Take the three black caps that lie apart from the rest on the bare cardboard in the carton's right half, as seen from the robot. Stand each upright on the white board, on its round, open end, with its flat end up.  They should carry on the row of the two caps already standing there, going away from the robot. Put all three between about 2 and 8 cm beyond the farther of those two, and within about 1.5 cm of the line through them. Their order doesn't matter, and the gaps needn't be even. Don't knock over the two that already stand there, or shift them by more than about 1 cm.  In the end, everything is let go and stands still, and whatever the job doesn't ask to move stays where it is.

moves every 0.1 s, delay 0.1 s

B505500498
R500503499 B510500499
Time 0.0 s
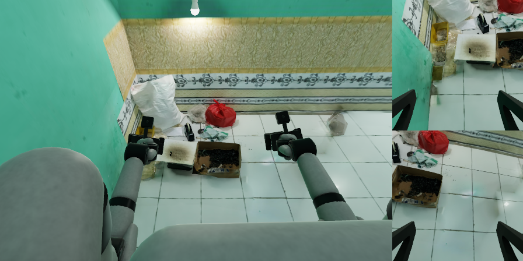C545 R586651391511562578598479503089e577602272 L449654388490564576598518498089e458602270

R499503499 B515501499
R500502499 B518501500
R500502499 B519501500
R500502499 B519501500
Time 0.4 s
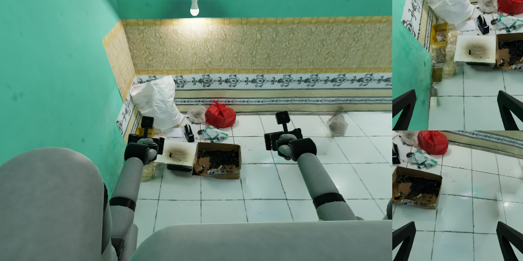C546 R585654387513562577598479501089e574605267 L448657386492564576598518496089e455605268

B519502500
B518502500
B518502500
B518502500
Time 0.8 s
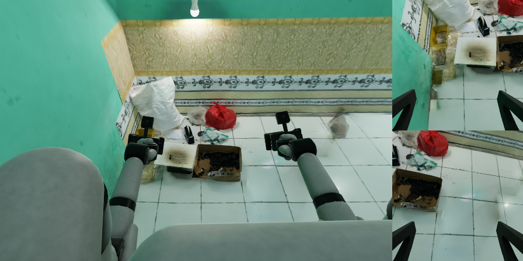C545 R581651391512562578598479502089e571602271 L444654389491564576598518497089e452602270

B519502500
B519502500
B519502500
B519502500
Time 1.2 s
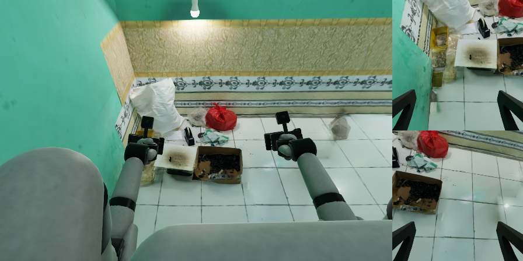C545 R584651389512562578598479502089e574602270 L447653388491564576598518497089e455602269

B519502500
B519502500
B519502500
B519501500
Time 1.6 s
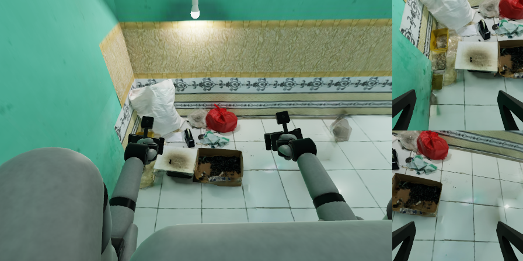C545 R583651391512562578598479502089e573602272 L446654389491564576598518497089e454602271

B519501500
B519501500
B518502500
B518502500
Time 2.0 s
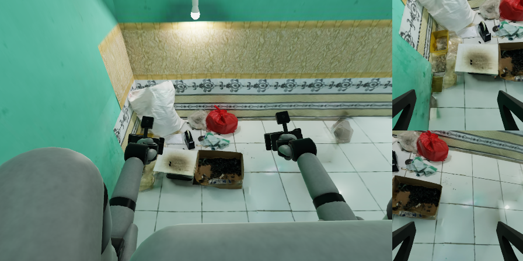C545 R586656387512562578598479502089e576607268 L449659385491564576598518497089e457607267

B518502500
B519502500
B519502500
B519502500
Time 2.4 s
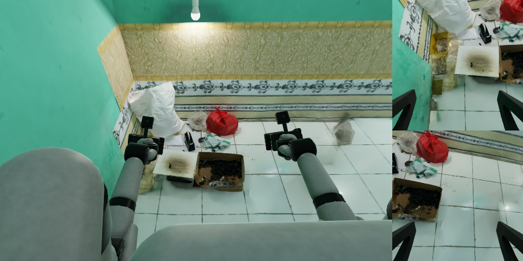C546 R582653387511562578598479503089e573604268 L445656385490564576598518498089e454604266

B519502500
B519502500
B519502500
B519502500
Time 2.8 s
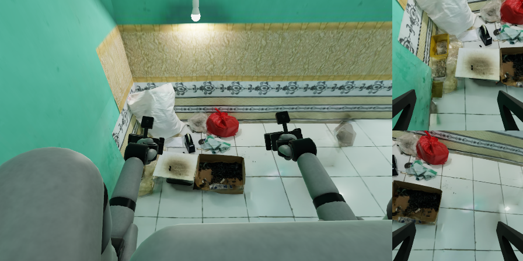C545 R585656392512562577598479502089e575607273 L448659390491564576598518497089e456608272

B519502500
B519501500
B519501500
B519501500
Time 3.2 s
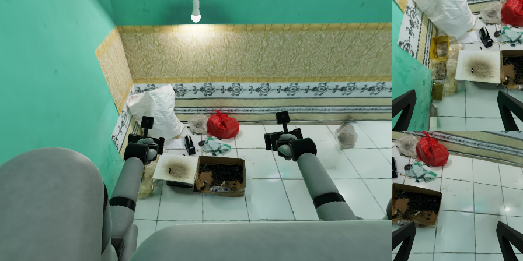C545 R584652389512562577598479502089e573603270 L447655388491564576598518496089e454603270

B518502500
B518502500
B518502500
B519502500
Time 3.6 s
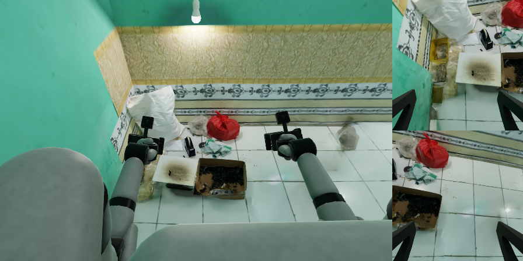C547 R585656384512562578598479502089e575607265 L448659382491564576598518497089e456607264

B519502500
B519502500
B519502500
B519502500
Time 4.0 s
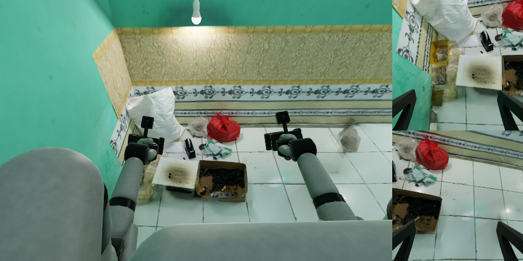C545 R582651391510562578598479504089e574603271 L446654386489564576598518499089e455603268

B519502500
B519502500
B519502500
B519501500
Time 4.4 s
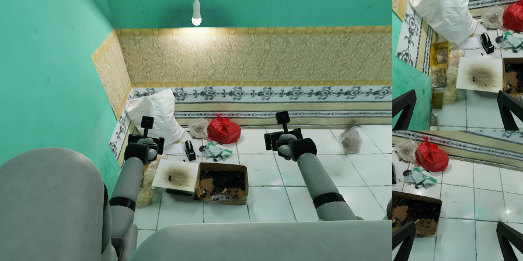C545 R586652390511562578598479502089e577603270 L449655387491564576598518497089e458604269

B519501500
B518501500
B518502500
B518502500
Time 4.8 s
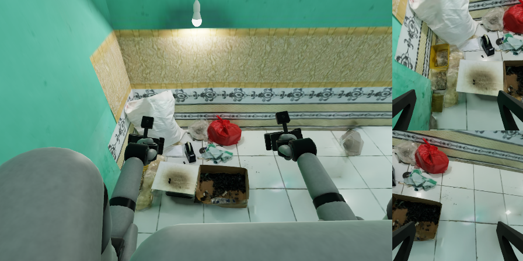C546 R585654389511562578598479503089e576605269 L448657386490564576598518498089e457606268

B519502500
B519502500
B519502500
B519502500
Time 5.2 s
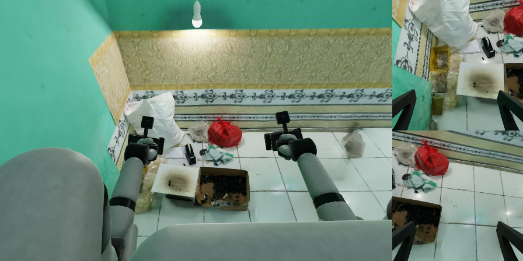C546 R583656391511562578598479503089e575607271 L447659387490564576598518498089e456607269

B519502500
B519502500
B519502500
B519502500
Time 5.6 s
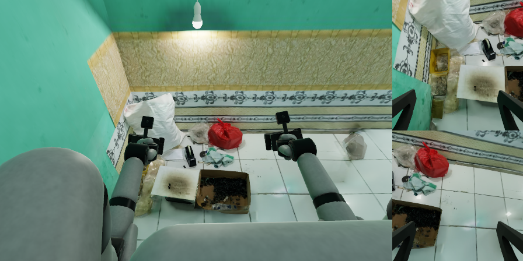C545 R584649391510562578598479504089e576601271 L447652387489564576598518499089e457601268

B519502500
B519501500
B518501500
B518501500
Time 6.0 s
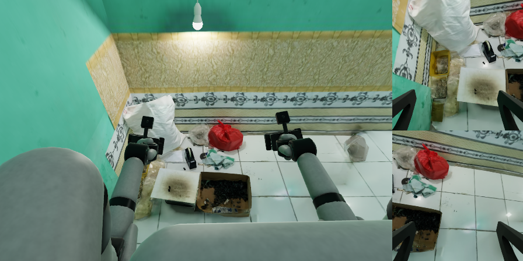C545 R585649394511562578598479503089e576600274 L448652390490564576598518498089e457600272

B518502500
B519502499
B519502500
B519502500
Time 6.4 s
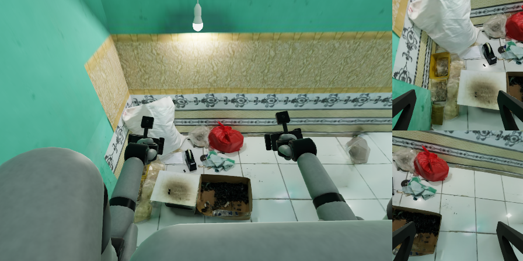C546 R588653390511562578598479503089e579604271 L451656387490564576598518498089e460604269

B519502500
B519502500
B519502500
B519502500
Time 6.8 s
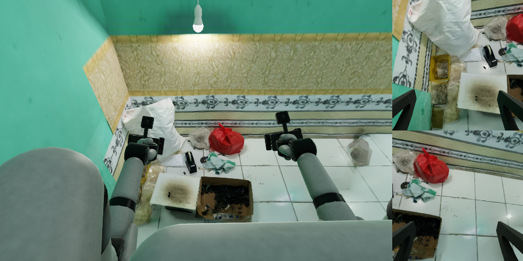C546 R584655389511562578598479503089e575606269 L447658386490564576598518497089e456607268

B519502500
B519502500
B518502500
B518501500
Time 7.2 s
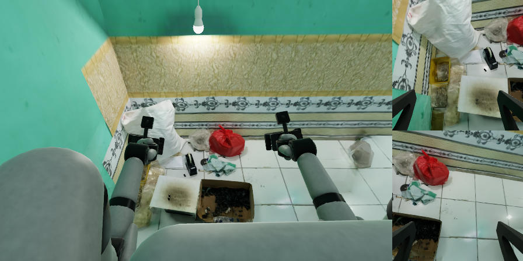C545 R583649390512562578598479502089e573601270 L446652388491564576598518497089e454601269

B518501500
B519501500
B519502500
B519502500
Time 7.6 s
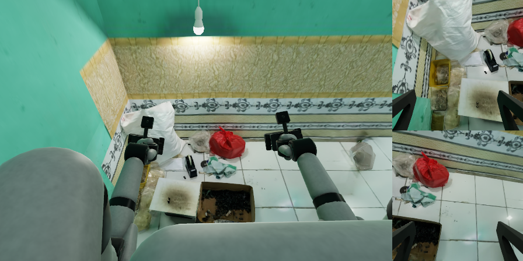C545 R584651391512562578598479502089e574602272 L447654389491564576598518497089e455602271

B519502500
B519502500
B519502500
B519502500
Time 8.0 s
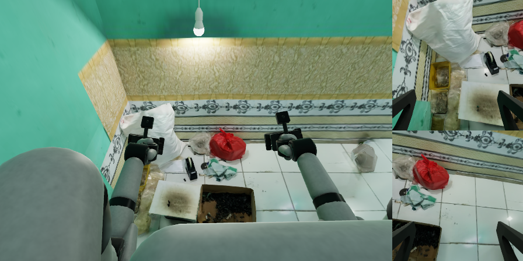C545 R584651389511562578598479503089e575602269 L447654386490564576598518498089e456603267

B519502500
B519502500
B519502500
B519502500
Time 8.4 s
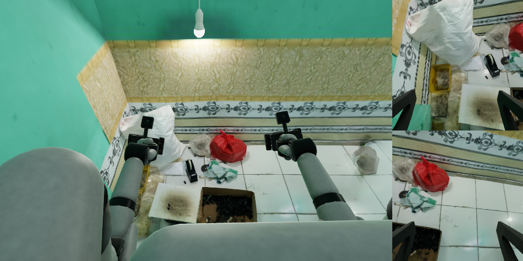C545 R584651392512562578598479502089e574602272 L447654390491564576598518497089e455602272

B518502500
B518501500
B518501500
B519501500
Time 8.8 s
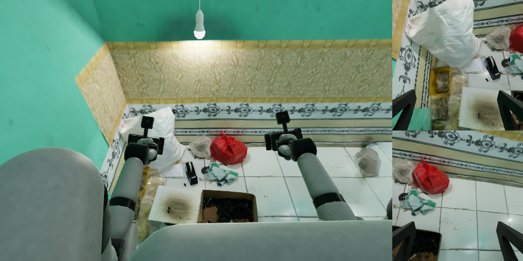C545 R583652391511562578598479503089e574603272 L446655388490564576598518498089e455603270

B519502500
B519502500
B519502500
B519502500
